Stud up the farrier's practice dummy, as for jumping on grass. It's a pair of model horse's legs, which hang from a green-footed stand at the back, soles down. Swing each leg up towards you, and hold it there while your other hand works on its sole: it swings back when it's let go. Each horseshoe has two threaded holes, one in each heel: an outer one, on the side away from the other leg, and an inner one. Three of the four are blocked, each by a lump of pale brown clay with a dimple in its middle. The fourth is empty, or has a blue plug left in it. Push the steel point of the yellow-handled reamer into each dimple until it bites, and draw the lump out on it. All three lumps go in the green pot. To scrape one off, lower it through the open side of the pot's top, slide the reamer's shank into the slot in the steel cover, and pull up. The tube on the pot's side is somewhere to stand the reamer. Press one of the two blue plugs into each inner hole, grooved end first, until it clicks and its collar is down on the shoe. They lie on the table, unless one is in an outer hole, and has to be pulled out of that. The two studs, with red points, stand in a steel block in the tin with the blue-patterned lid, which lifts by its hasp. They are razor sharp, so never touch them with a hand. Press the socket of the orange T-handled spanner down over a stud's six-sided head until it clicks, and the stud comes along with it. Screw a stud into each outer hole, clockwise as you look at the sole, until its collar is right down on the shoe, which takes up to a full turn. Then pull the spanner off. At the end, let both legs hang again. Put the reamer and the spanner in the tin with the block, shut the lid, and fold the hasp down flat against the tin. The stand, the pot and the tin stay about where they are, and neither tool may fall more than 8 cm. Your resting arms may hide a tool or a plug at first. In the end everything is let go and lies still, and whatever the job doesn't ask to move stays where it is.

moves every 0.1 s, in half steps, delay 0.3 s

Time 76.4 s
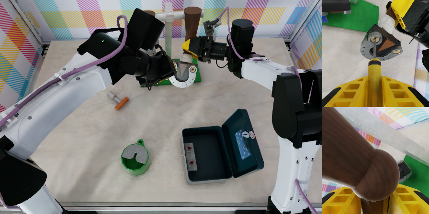C560 R520632385405513530525587543029 L507620345546578541583446510017

R498500499492502501490 L499504507
R498500499492502501490 L501508514502494504490
R498500499492502501490 L502510520503494503490
R498500499493502499490 L503510518503496503490
R498500499493502499490 L505514522503494503490
R498500499494502501490 L506516528503494503490
R500498500494502501490 L506518531503494503490
R498500499494502501490 L506520536505494504490
R498500499492502501490 L506524541505494504490
R498500499492502501490 L506524543505492504490
R498500499492502501490 L507524542505492504490
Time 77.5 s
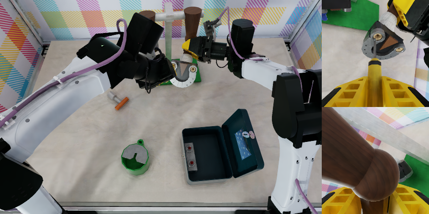C560 R520632385405513530525587542029 L507621344547578541583445510017

R500500497492502501490 L507524542506492502490
R500500497492502501490 L507524542506492502490
R498500499492502501490 L507524542506492502490
R498500499492502501490 L507524542506492502490
R498500499492502501490 L507524542506492502490
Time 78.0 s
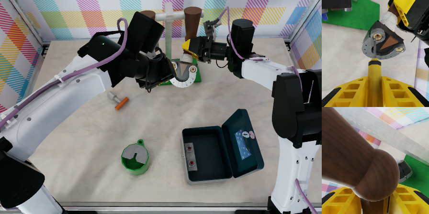C560 R520632385405513530525587542029 L507621344546579541583446510017

R498500499492502501490 L507524542506492502490
R498500499492502501490 L507524542506492502490
R498498499493502502490 L504518529506494502490
R498498499493502502490 L503510515506496502490
R498498499493502502490 L502502504504496501490
R500500497492502501490 L499496492
R500500497492502501490 L500488487
R500500497492502501490 L497480485503498500490
R498500499493502502490 L496480489
R498498499494502501490 L499478492
R498500499494502501490 L500482497
R498500499494502501490 L502486504
L502490510
L505494517504496501490
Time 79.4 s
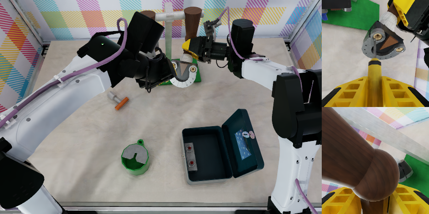C560 R521632385405513530525588541029 L507620344546579541583446510017

L506500521
L507506526503494503490
L505506522503496503490
L501510521502494504490
L501510521502494504490
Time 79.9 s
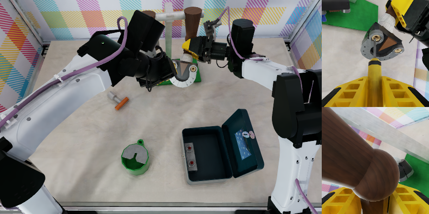C560 R521632384405513529524588540029 L508620345547578542583445509017

L499512523502494504490
L498514527502494504490
L498514527503494505490
L498514527503494505490
L498514527503494505490
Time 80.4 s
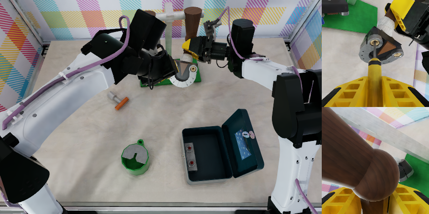C560 R521632384405513529524588540029 L509620347547578542583445510017

L498514527503494505490
L498514527505494504490
L498514527505494504490
L498514527505494504490
L498514527505494504490
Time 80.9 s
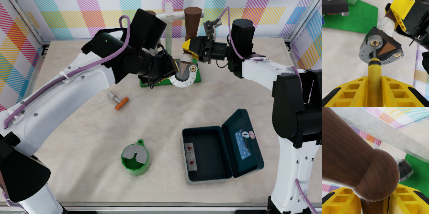C560 R521632384405513529524588540029 L509620347547578542583445510017

L498514527505494504490
L498514527505494504490
L497516532505494504490
L496520536506492505490
L497522539506492505490
L496524543508490506490
L496524543508490506490
L496524543506490505490
L496524543506490505490
L496522543508490506490
L496524543508490506490
L496524543508490506490
L496524543506490505490
L496524543506490505490
L493518533506492505490
L492512522506492505490
L491506514505492504490
L489502504505494504490
L488496493505494504490
L487490484503494503490
L485486475502496504490
L484480466
L479474459
L478470451499496504490
L476466441
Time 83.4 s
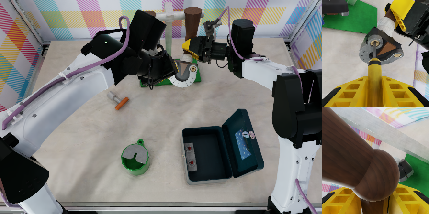C560 R521632384405513529524588540029 L509620347547577542583445509017

L477466437497496503490
L470474429492494504490
L464480424486492504490
L453502418472486503490
L447522416459482503490
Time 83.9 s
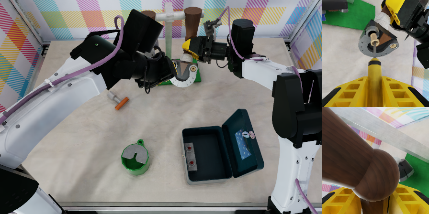C560 R521632384405513529524589539029 L507616341548577542582444508017

L444536410449478502490
L445542406442476502490
L443538402440474500490
L440530402440472500490
L442524401440472500490
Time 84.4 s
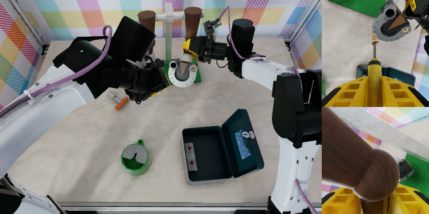C560 R521631384405513529524589539029 L502617330546583533581446522017

L443520399440472500490
L444520398439470502490
L444518395439470505490
L447514394438468506490
L447510394438468506490
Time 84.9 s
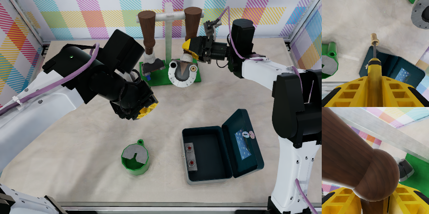C560 R521631384405513529524589539029 L494623317544589513575456549017

L447506394437468508490
L448504393437466508490
L450502394437468511490
L453502397441470512490
L460500413450474511490
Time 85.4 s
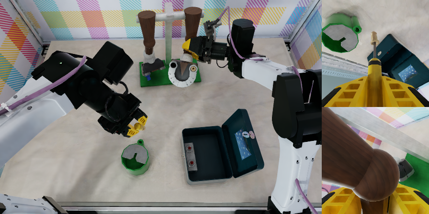C560 R521631384405513529524589539029 L487626305544590494565473571017

L467510427461480510490
L473514442470486509490
L476516450475490508490
L480514461479492506490
L482512465483494505490
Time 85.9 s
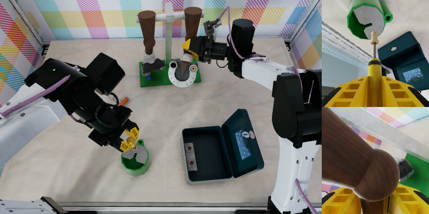C560 R521631384405513529524589539029 L483628295544588480556491583017

L486512470486494504490
L487510471489494504490
L487510474490494502490
L486506473490494502490
L486500473489494504490
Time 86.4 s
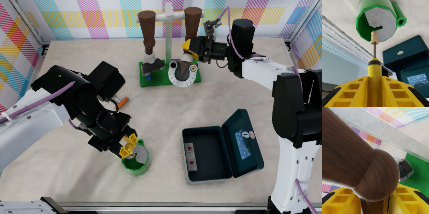C560 R521631384405513529524589539029 L482632293542587476554497584017

L487496474489494504490
L489496473489496504490
L487496471489496504490
L487496471489496504490
L487496471489496504490
